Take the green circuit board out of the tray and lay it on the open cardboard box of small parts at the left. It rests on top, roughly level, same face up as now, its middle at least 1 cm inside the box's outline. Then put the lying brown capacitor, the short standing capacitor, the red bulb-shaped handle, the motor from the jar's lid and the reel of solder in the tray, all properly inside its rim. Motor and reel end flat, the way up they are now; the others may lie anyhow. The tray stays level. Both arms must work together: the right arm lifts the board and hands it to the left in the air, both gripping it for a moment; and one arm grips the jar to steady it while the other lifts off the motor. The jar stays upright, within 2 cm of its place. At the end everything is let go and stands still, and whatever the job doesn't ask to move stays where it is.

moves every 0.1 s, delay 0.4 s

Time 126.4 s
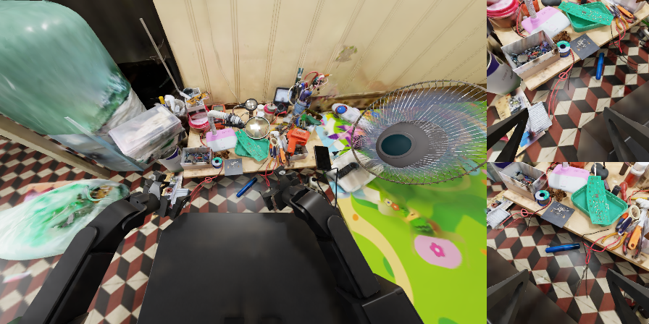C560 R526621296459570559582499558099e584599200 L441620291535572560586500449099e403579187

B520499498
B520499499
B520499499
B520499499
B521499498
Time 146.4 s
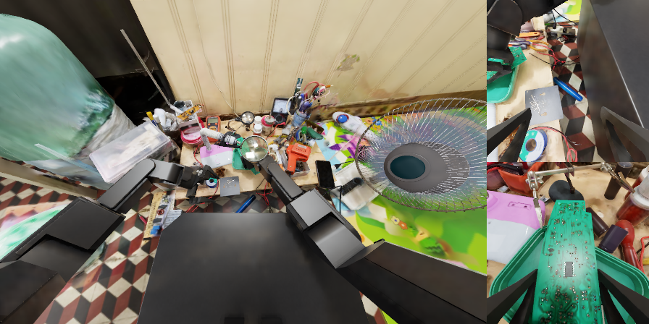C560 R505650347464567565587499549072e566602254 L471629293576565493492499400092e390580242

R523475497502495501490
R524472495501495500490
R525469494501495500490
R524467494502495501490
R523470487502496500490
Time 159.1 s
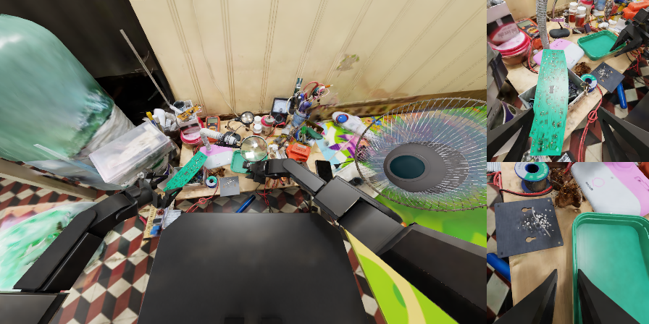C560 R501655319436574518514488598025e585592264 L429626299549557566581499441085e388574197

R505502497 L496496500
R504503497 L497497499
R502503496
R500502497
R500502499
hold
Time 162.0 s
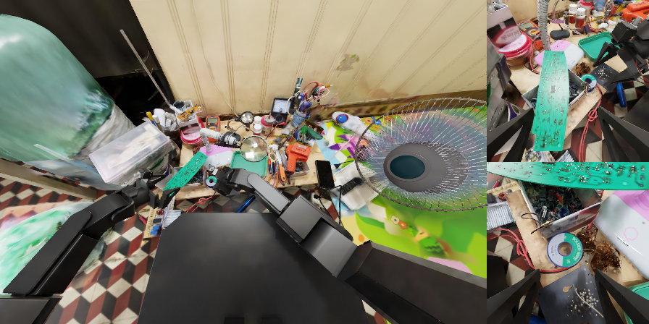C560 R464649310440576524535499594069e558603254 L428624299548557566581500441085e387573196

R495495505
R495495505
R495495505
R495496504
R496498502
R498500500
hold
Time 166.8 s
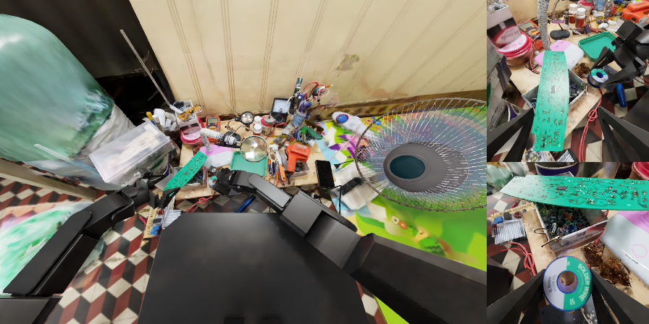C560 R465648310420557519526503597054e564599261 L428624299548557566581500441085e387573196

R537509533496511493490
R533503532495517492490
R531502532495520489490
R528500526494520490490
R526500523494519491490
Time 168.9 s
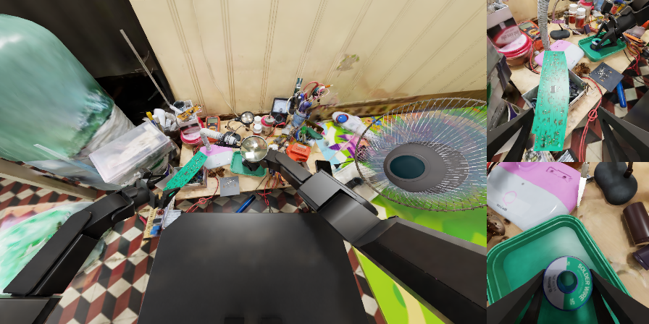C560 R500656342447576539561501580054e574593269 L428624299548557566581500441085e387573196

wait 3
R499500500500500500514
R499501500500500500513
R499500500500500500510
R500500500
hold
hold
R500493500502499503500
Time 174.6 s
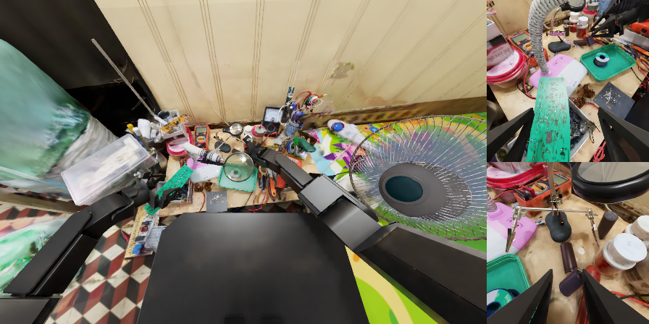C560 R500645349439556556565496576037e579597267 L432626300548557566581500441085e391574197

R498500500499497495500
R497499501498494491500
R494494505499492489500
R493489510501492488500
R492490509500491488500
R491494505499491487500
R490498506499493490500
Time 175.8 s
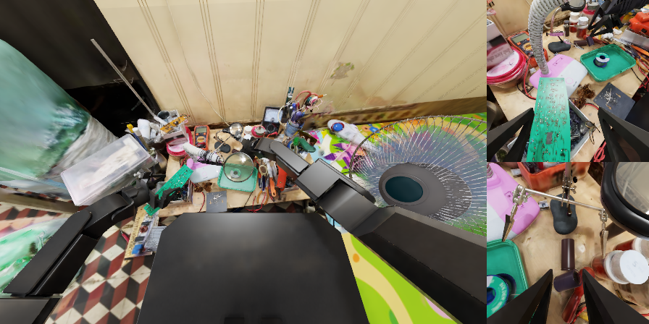C560 R497645351450576541547484587037e576590278 L432626300548557566581500441085e391574197

R494507506500497495504
R494506506500497495500
R495503503499498497500
R496499503
R497497503
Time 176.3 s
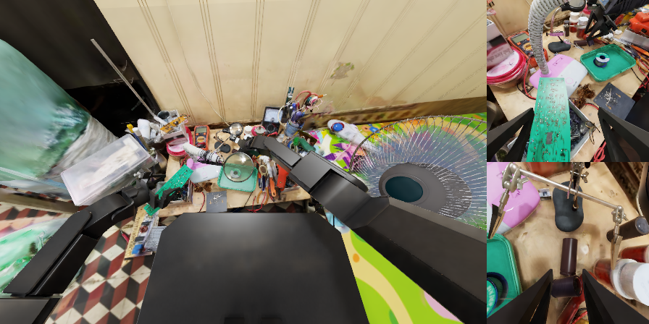C560 R496650352456582537540481590038e571587283 L432626300548557566581500441085e391574197

R497497502
R497497502
R496497502
R496497502
R497498501
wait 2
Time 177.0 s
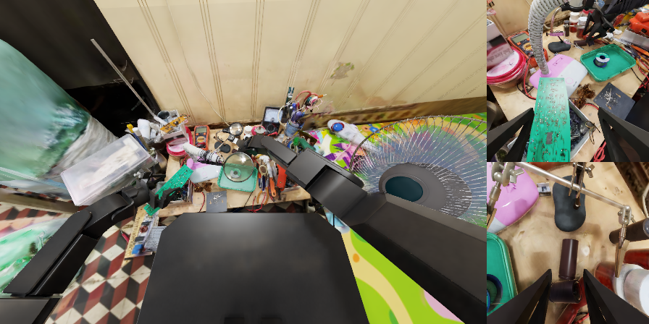C560 R496651353458583536539481590040e569586285 L432626300548557566581500441085e391574197

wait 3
R497505502
R495509504500499500500
R494511505
R496511506
R499512505
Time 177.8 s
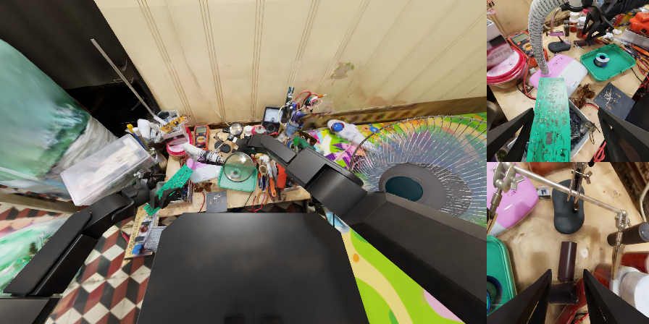C560 R495651353458583536538481590040e568585286 L432626300548557566581500441085e391574197

R501512504
R501511504500500498500
R500510504
R500509504
R501509504
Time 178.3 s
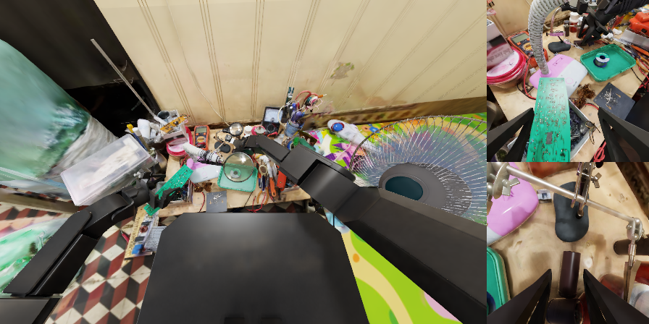C560 R491655355456583535537481591040e563583289 L432626300548557566581500441085e391574197

R502507503
R503504502
R502502502
R502502502
R502502502
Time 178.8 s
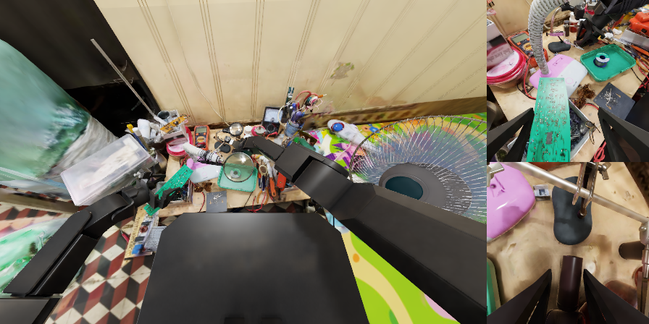C560 R490658356457583534537481591040e559581291 L432626300548557566581500441085e391574197

R502501502
hold
hold
hold
hold
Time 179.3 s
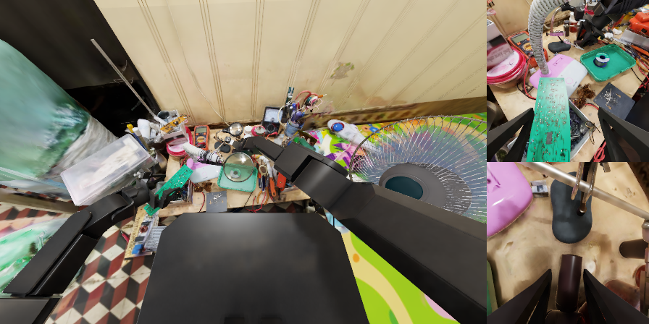C560 R491658356458584535537481591040e559581291 L432626300548557566581500441085e391574197

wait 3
R500502500500500500473
R500502500500500500473
R500502500500500500485
R499501499500499501489
R496496496499498505489
R494491493497497510489
R491486490496496515490
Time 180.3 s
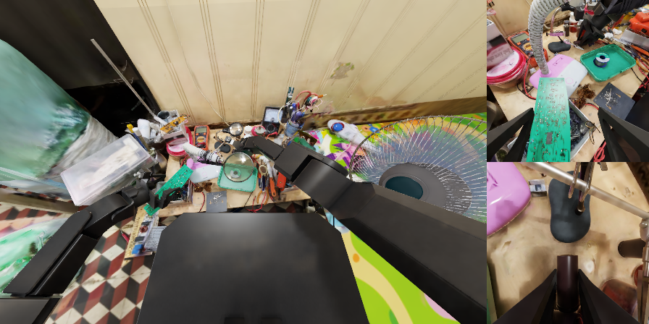C560 R491658357458584535537481591025e559581291 L432626300548557566581500441085e391574197

R495485489496497517490
R507489481493495510490
R516494472491492503490
R521497467490491499490
R524499465489491496490
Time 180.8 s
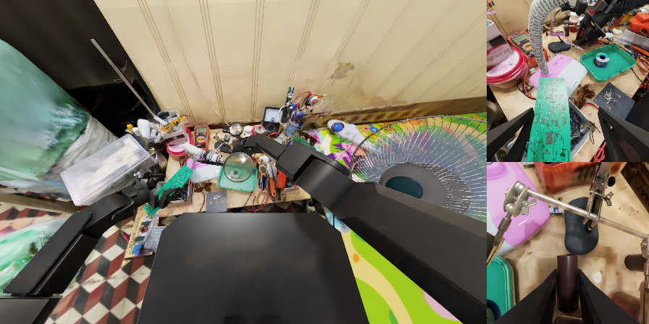C560 R486652353441576528532490594025e562581291 L432626300548557566581500441085e391574197

R522496466490491497490
R520495467490490497490
R521496466489490496490
R522497466489490496490
R520502470491492497490
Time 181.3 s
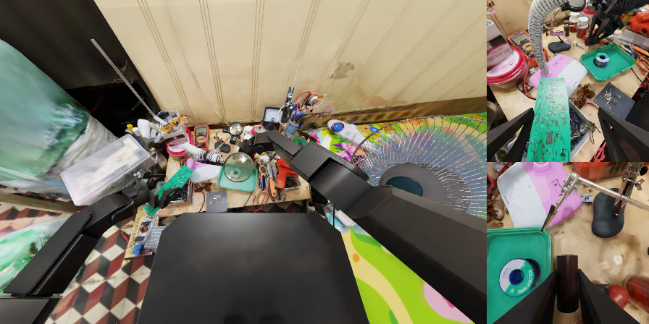C560 R495648339442582503515507599025e572582288 L432626300548557566581500441085e391574197

R519509473492494497490
R511516480495497499490
R505522487
R504525489498500498490
R504526489
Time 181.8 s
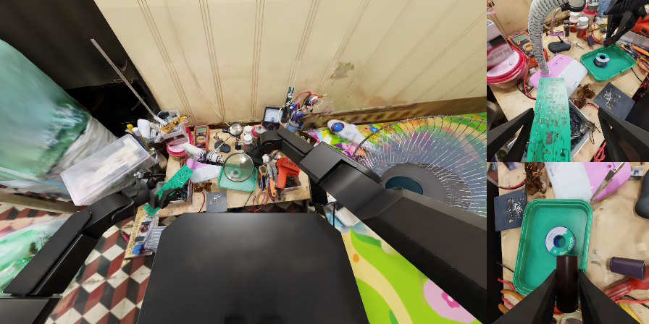C560 R504645326451585481499522598025e578582287 L432626300548557566581500441085e391574197

R498522489498500500490
R497519490
R499513492
R501509493
R500506494
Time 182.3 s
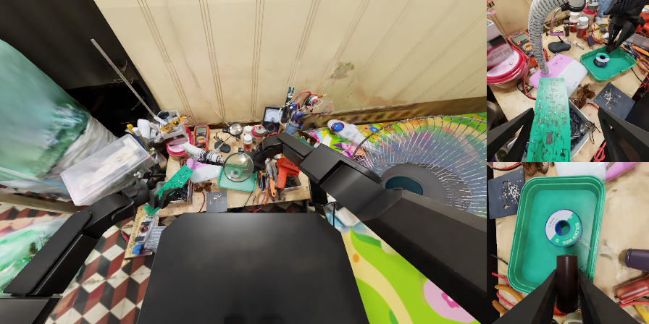C560 R506653325453586481499521598025e578582287 L432626300548557566581500441085e391574197

R499505494
R499504494
R499504494
R499505494
R499504496
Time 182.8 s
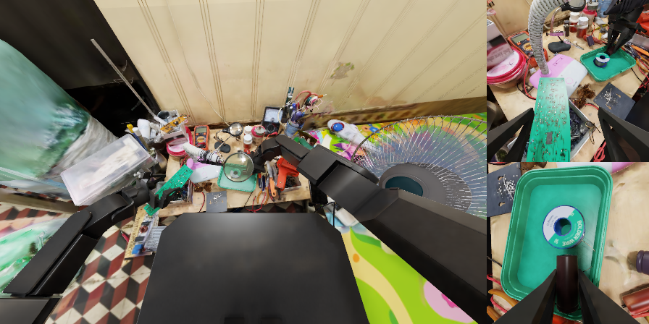C560 R506655324453586480499522598025e576582287 L432626300548557566581500441085e391574197

R499502498
hold
hold
hold
hold
R500501500501500500514
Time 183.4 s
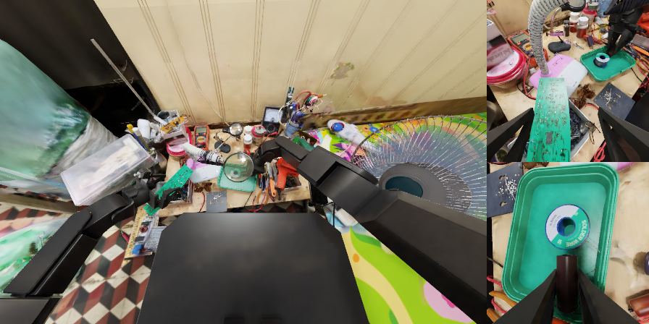C560 R506656323452585479499523597025e576583286 L432626300548557566581500441085e391574197

R500501500501500500508
R501501499500500500505
hold
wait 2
R501493501501501500500
R500485502502502500500
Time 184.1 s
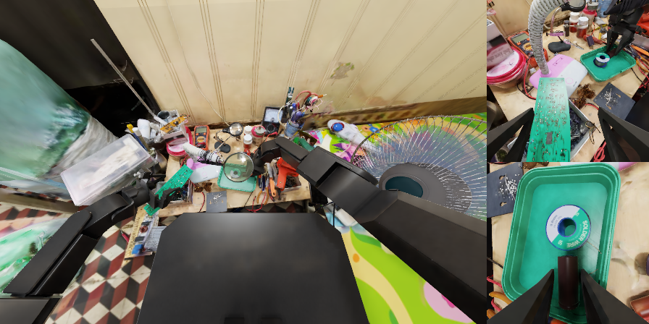C560 R506656322452585480499523597034e577583286 L432626300548557566581500441085e391574197

R499477505505502501504
R502475509508502500500
R500480521516502498509
R499488530523502495508
R497492530525501493510
R497495526525500492507
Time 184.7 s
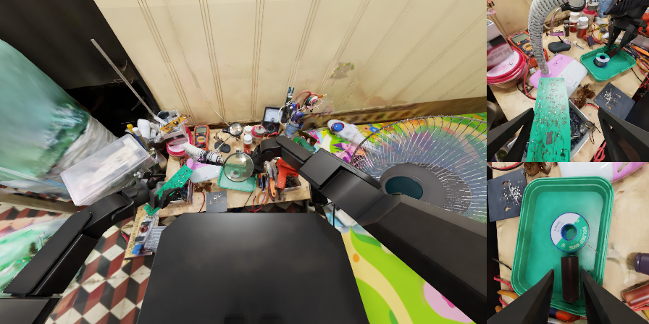C560 R505650324454588486502517599036e579585284 L432626300548557566581500441085e391574197

R497502519524501492506
R497507515523502492500
R495510509520502493500
R494509508518501494500
R492506505513500496500
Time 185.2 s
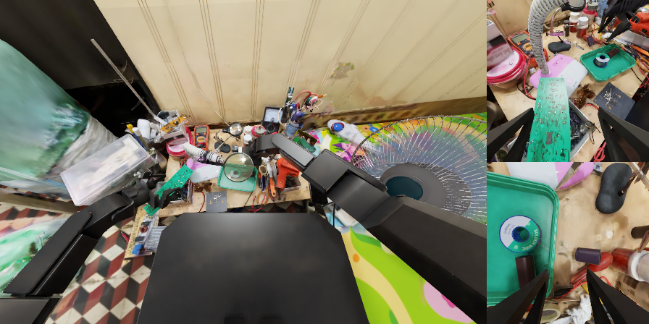C560 R505646341467590530506470595049e581585282 L432626300548557566581500441085e391574197

R491505503508500498500
R496504502504500499500
R499504499
R501505499
R501505500
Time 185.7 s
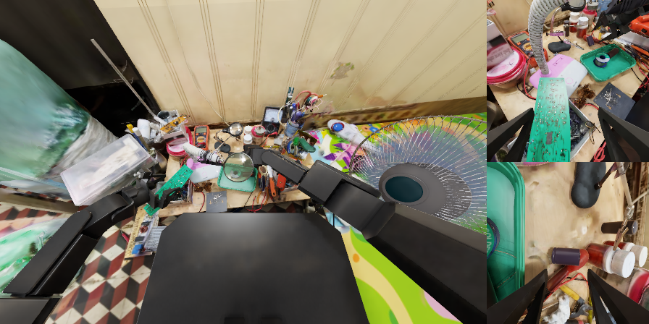C560 R504648346477579557505442582050e579588279 L432626300548557566581500441085e391574197

R501505499
R501504500
R500503500
R500502500
hold
hold
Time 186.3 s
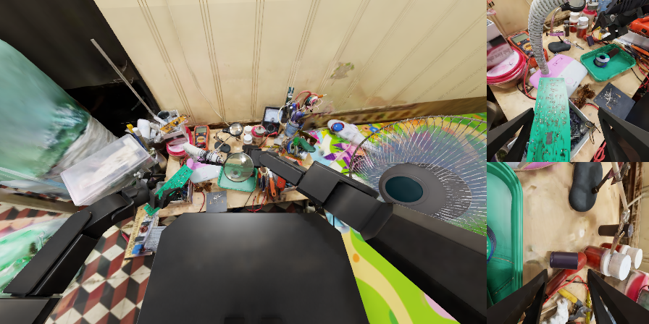C560 R504649346477579557505442581050e578589279 L432626300548557566581500441085e391574197

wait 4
R499505502
R497509505500502501500
R497510506
R497510506499501501500
R500508508
R502506509
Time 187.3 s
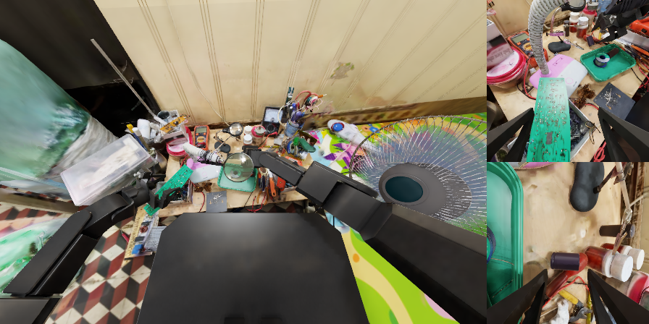C560 R503651347477579558506442581050e577589279 L432626300548557566581500441085e391574197

R501505509
R499503510
R500500509
R501497508
R501496507
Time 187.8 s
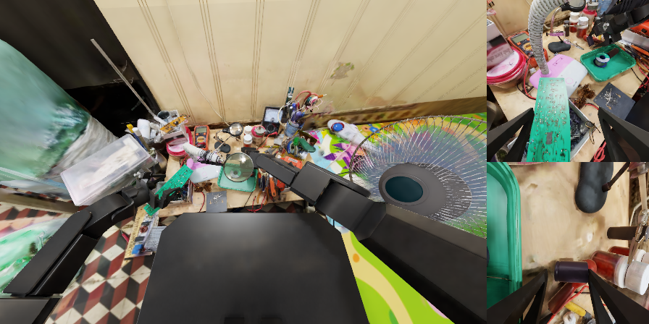C560 R502656347477579556507444582051e573589280 L432626300548557566581500441085e391574197

R502496507
R502496507
R501496506
R501497505
R501499503
hold
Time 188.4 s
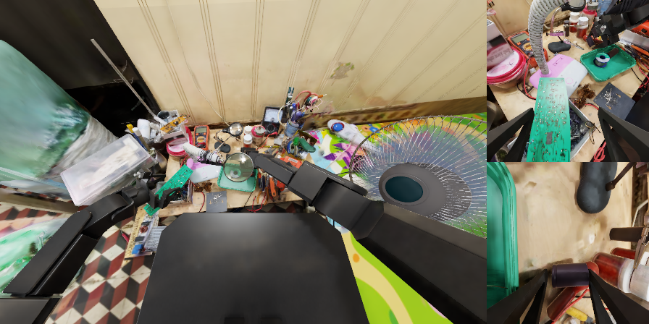C560 R501656348477579556507444582051e572589281 L432626300548557566581500441085e391574197

hold
hold
hold
hold
hold
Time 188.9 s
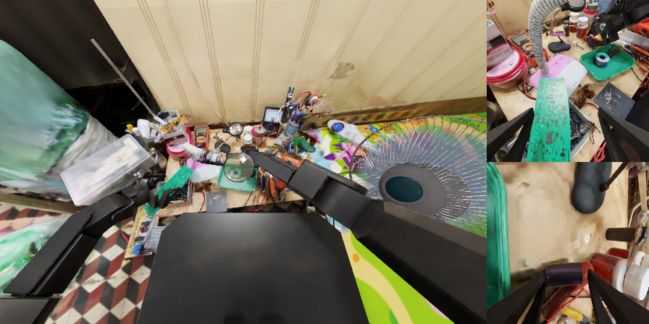C560 R501655350477579557507443582051e572589281 L432626300548557566581500441085e391574197

hold
hold
R499498498496499499500
R499494497492497498500
R497487500491497499507
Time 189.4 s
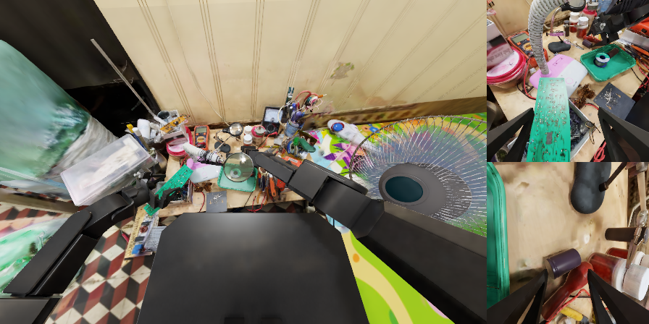C560 R501655350477579557507443582051e572588282 L432626300548557566581500441085e391574197

R496483502491497498507
R491487503490496498505
R485493504489496499500
R483498505489497498500
R485501504489497497500
R492506503490498497500
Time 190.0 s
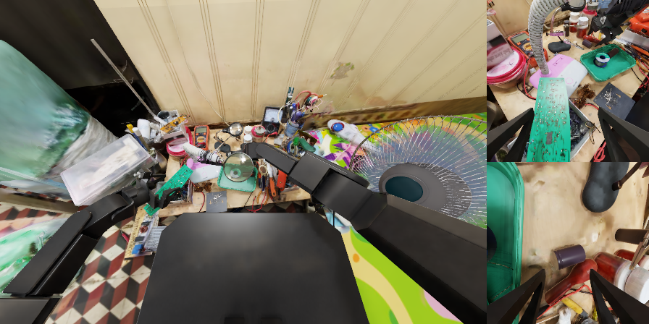C560 R502652347479589540497459591057e570584287 L432626300548557566581500441085e391574197

R498509502492499498500
R502511499494500498500
R504513497495500498500
R501511496495499499500
R500508498496499499500
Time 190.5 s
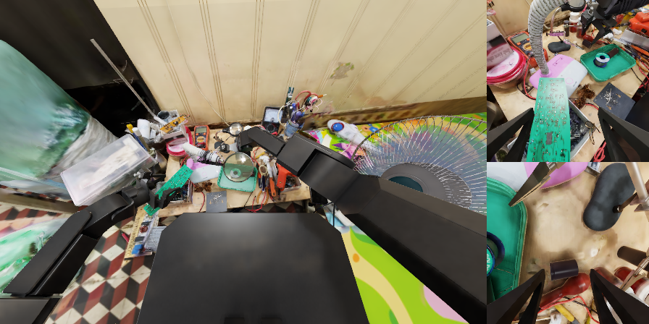C560 R496652350481595523490474596057e561576295 L432626300548557566581500441085e391574197

R499507500497499499500
R500508499497499499500
R502509498497498498500
R502509498497498498500
R502506499
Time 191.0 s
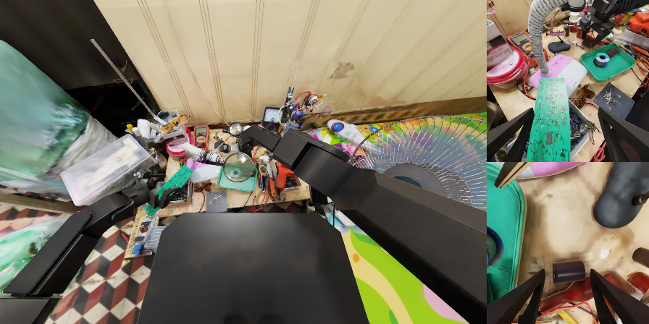C560 R498656349481597516489482598057e556573298 L432626300548557566581500441085e391574197

R500503499
R498502499
R498502499
R497501499
R496500499
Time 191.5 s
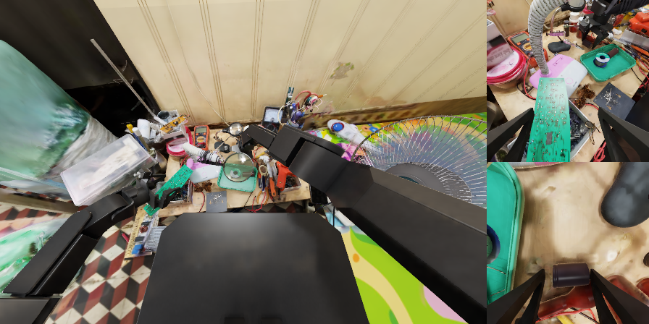C560 R499658349483598512488486598057e552570300 L432626300548557566581500441085e391574197

R496500499
R498500499
hold
hold
hold
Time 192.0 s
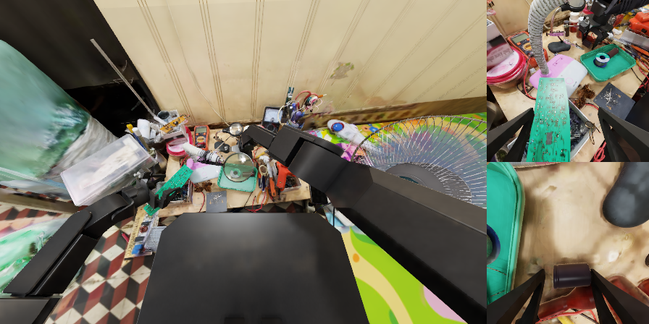C560 R498659349483598512487486598057e552570300 L432626300548557566581500441085e391574197

hold
R501502500
R501502500
R502502500
R502503500500501499492
R501504500500501500492
R500504499499500500474
R501504499499500500479
R501503500500500499487
R501503500500500499487
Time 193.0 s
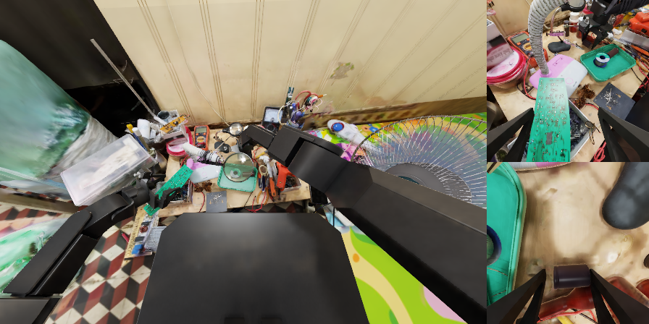C560 R498658349483598512487486598049e552570300 L432626300548557566581500441085e391574197

R501503499500500499487
R501503499
R500503499
R499496497501500504490
R499490494502499509490
R497484491503498516490
R500485489503499516490
R493484485500501515490
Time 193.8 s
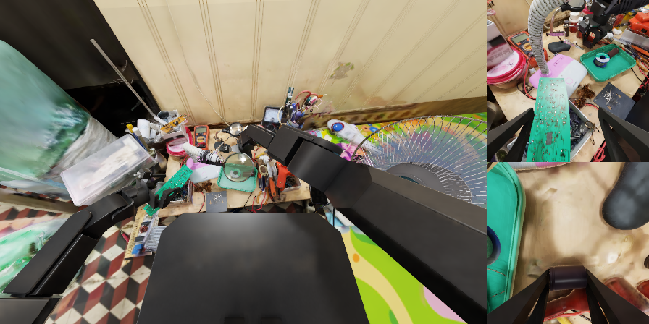C560 R498658349484598513486485598042e554571299 L432626300548557566581500441085e391574197

R484482482498502515490
R478487478493506512490
R477493473487509508490
R478498472485510506490
R471496471485510508490
